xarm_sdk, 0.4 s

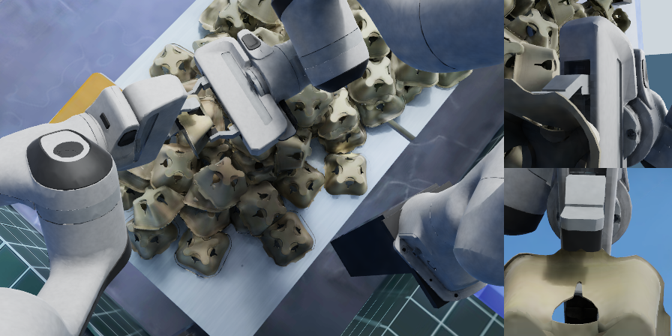R 353 13 283, -2 100 0, 100 2 0, 60. L 352 38 322, 1 -89 -46, 1 -46 89, 39. Camera 85 73 1010, 20 -12 -97, -49 -87 0
right.set_servo_cartesian([352.6, 12.5, 282.6, -141.3, -89.7, 52.4])
right.set_gripper_position(655)
left.set_servo_cartesian([352.1, 37.8, 322.2, 117.3, 0.1, 0.8])
left.set_gripper_position(421)

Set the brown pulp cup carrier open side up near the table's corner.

right.set_servo_cartesian([352.3, 12.3, 283.8, -163.6, -89.7, 74.6])
right.set_gripper_position(625)
left.set_servo_cartesian([351.5, 38.4, 323.5, 116.9, -0.3, 0.8])
left.set_gripper_position(0)
